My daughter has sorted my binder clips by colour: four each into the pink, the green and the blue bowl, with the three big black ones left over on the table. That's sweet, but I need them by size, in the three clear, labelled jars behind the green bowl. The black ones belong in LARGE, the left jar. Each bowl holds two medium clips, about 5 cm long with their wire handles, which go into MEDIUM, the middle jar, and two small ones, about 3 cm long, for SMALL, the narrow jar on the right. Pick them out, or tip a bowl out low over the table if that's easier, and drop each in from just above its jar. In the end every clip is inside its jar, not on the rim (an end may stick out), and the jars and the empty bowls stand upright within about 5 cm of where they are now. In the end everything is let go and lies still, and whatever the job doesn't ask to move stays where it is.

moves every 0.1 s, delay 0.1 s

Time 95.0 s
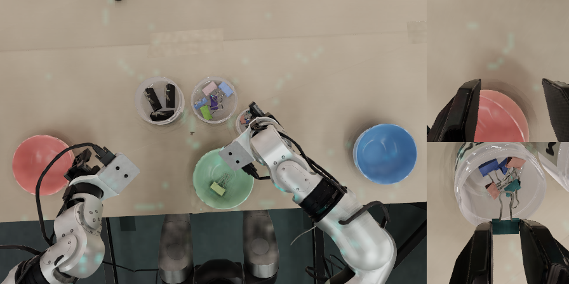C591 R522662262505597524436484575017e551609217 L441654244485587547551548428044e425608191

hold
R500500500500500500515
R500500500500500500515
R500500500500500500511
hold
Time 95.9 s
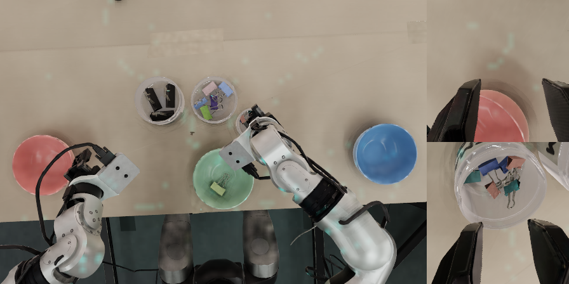C591 R522662262505597524436484575031e551609217 L441654244485587547551548428044e425608191

R490493484496496500519
R477489463491490500509
R466487447487486501500
R460492437485484502500
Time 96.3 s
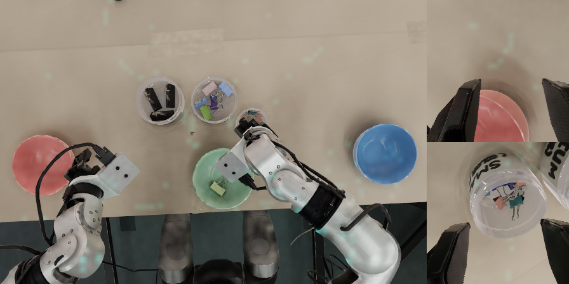C591 R516659251503599517429491569049e551607216 L441654244485587547551548428044e425608191

R460498435485484502500
R467503445487487501500
R475505457490489501500
R487509476494494501500
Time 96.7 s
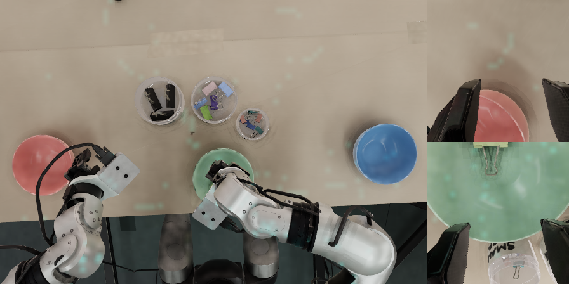C591 R505660232501600502418500557049e548606217 L441654244485587547551548428044e425608191

R493513488497498501500
R497510496
R499505498
hold
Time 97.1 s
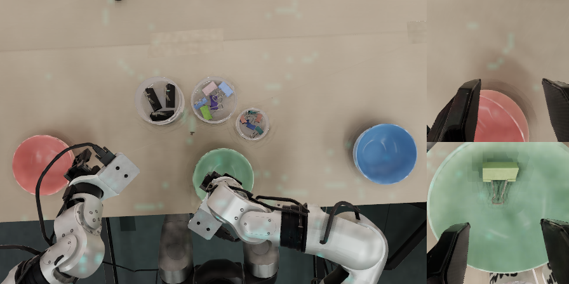C591 R504663229500600499417501556049e547607218 L441654244485587547551548428044e425608191

hold
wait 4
R500511498500500500475
R500521497500501499475
R501527497500501499487
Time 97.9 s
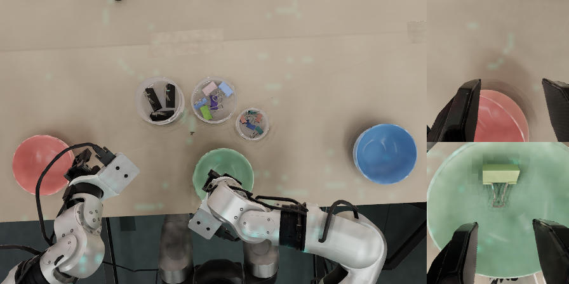C591 R503666228500600498417501556026e546609218 L441654244485587547551548428044e425608191

R501526498
R502524500
R501521501
R501516502
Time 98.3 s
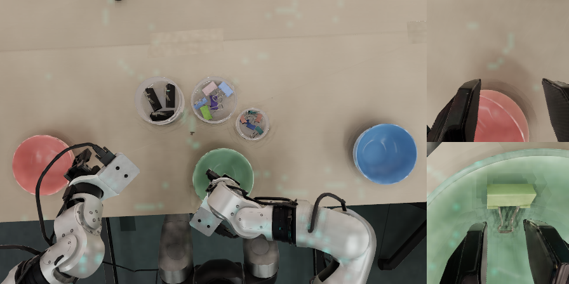C591 R504675227501600498417502556025e545614219 L441654244485587547551548428044e425608191

R500512502
R501507502
R501503502
R501502501
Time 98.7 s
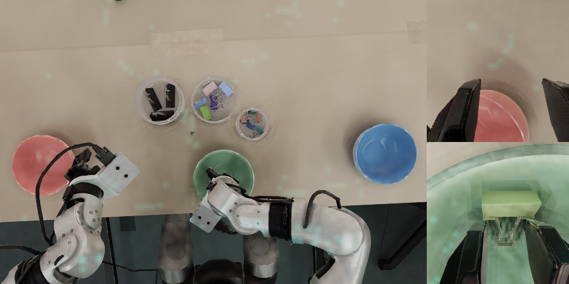C591 R503678227500600499418501557025e545616219 L441654244485587547551548428044e425608191

R501501500
R501501500500501500475
R501501500500501500475
R501489500500501500485
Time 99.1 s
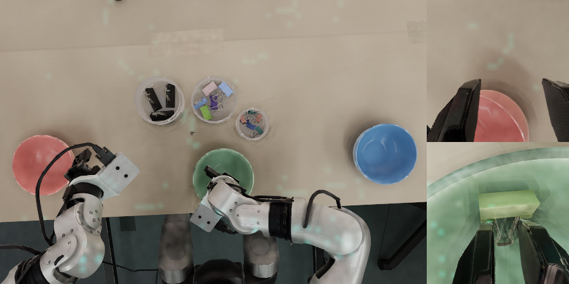C591 R504678227501600499418501557015e545616219 L441654244485587547551548428044e425608191

R501479501500501500485
R500461503499500500485
R499451505
R498458504
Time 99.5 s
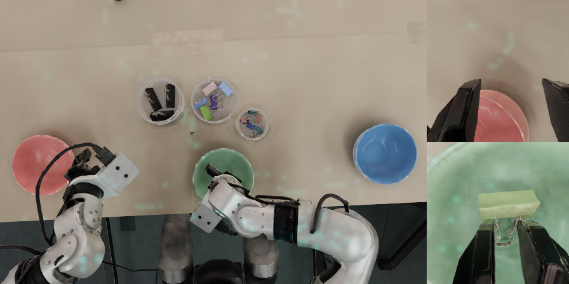C591 R504667230501600500418501558015e546611218 L441654244485587547551548428044e425608191

R498471502
R499485500
R499492501
R499496500
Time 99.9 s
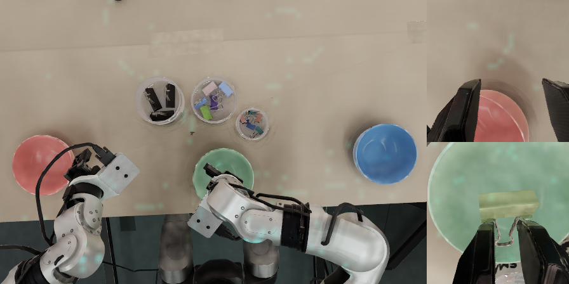C591 R504661230501600499418502557015e547606218 L441654244485587547551548428044e425608191

R499497501
R499497501
R499497501
R499497500
R500499500
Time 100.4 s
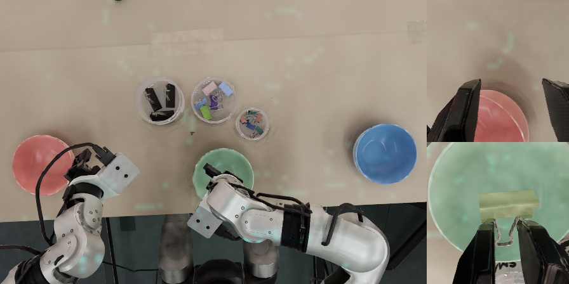C591 R504660230501600499418501557015e547606218 L441654244485587547551548428044e425608191

hold
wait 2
R499499509504499500490
R498499519507499500490
R497498543514498499490
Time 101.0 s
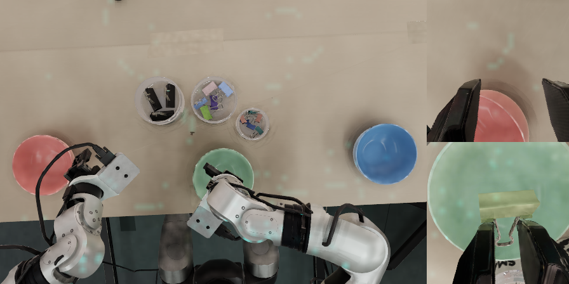C591 R504659232501600501418500557015e545606218 L441654244485587547551548428044e425608191

R495498561520497498490
R495499574525496497490
R496500579526496497490
R498503572524497497490
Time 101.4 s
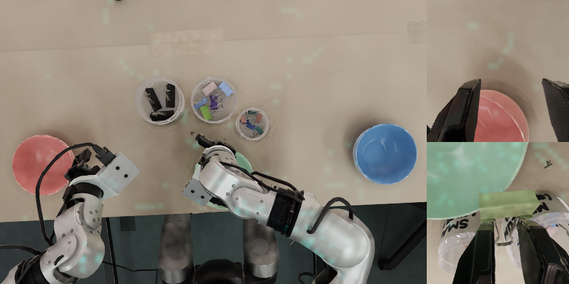C591 R499660255500596527415486551015e539608219 L441654244485587547551548428044e425608191

R501506563521498497490
R503506544515499498490
R504504530510499498490
R505501516506500498490
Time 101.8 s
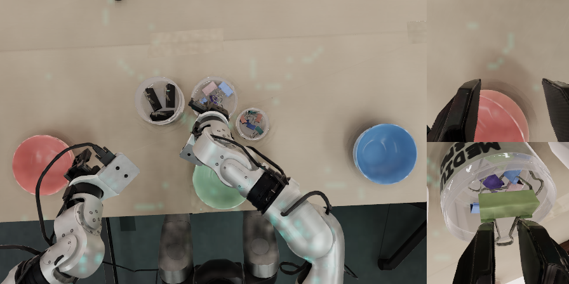C591 R498662272500589545414477545015e532611220 L441654244485587547551548428044e425608191

R503501508503500498490
R503500503
R503500502
R502501502
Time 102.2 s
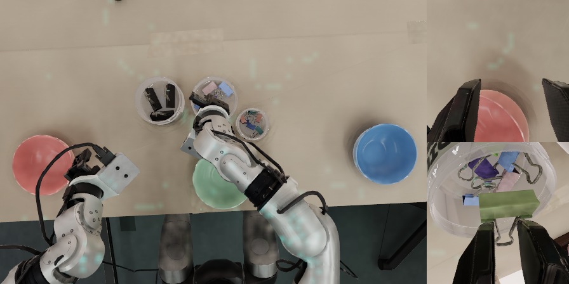C591 R498662273500589546414477545015e531612220 L441654244485587547551548428044e425608191

R502501502
R502500502
hold
hold
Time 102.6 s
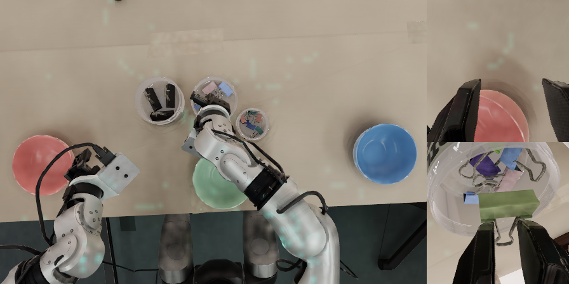C591 R499662273501588547414477545015e531612220 L441654244485587547551548428044e425608191

hold
R500500500500500500515
R500500500500500500515
R500500500500500500511
hold
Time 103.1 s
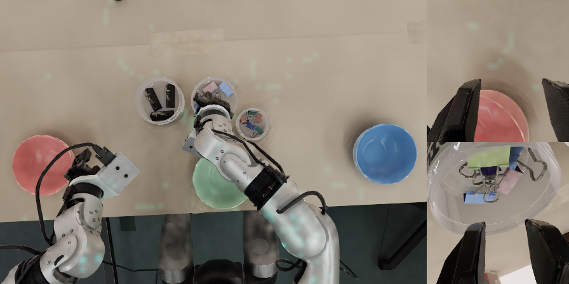C591 R499662274501588547414477545028e531612220 L441654244485587547551548428044e425608191

hold
hold
hold
R505494496500502501516
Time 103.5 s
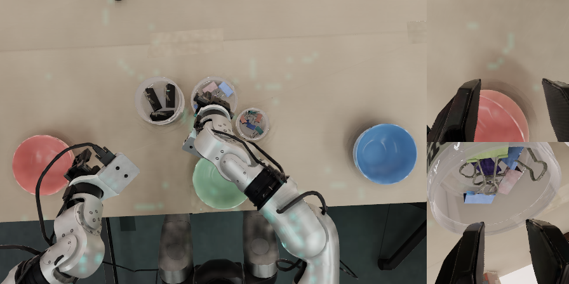C591 R499662274501588547414477545028e532611220 L441654244485587547551548428044e425608191

R511489493500504501516
R525480483501508503508
R535474475501512505500
R546480466501515507500
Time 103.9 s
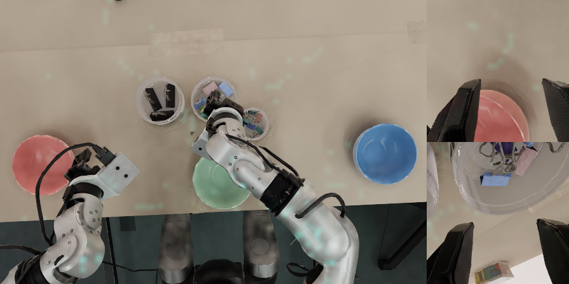C591 R510656271505587549420475554044e542608218 L441654244485587547551548428044e425608191

R546490461500514507500
R550497459501514507500
R549500459500514506500
R550501461501514506500
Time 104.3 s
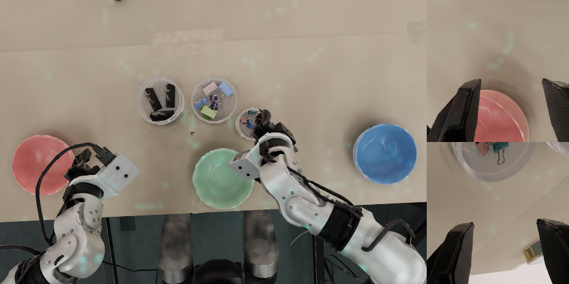C591 R532653258509587548435469569044e562604208 L441654244485587547551548428044e425608191

R549502463501513506500e538503454
R542505467501511506500e529503456
R533504474502508505500
R519502484502504503500
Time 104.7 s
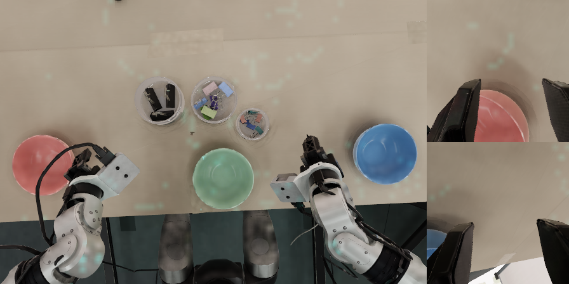C591 R549654248513588547450465579044e573604195 L441654244485587547551548428044e425608191

R512505488500503502500
R503504493
R501503495
R499503497
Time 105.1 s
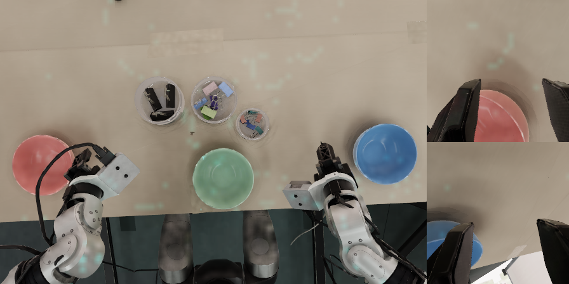C591 R554654245512587548453462580044e576603189 L441654244485587547551548428044e425608191

R500503497
R500503497
R500503497
R500501498
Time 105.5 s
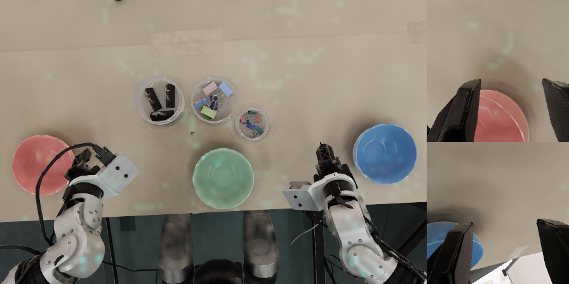C591 R554655244512587547453463580044e576603189 L441654244485587547551548428044e425608191

hold
hold
hold
hold
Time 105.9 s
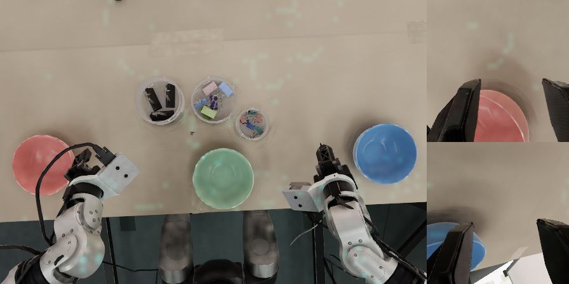C591 R554655244512587547454463580044e576603189 L441654244485587547551548428044e425608191

hold
hold
hold
hold
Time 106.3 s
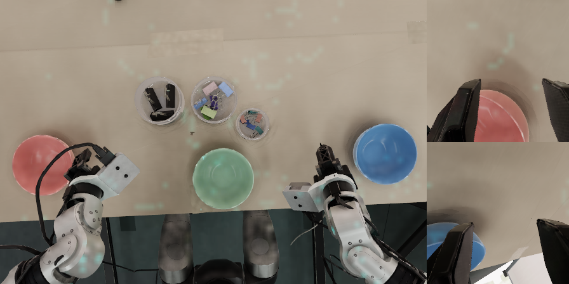C591 R554655244512587547454463580044e576603189 L441654244485587547551548428044e425608191

hold
hold
hold
hold
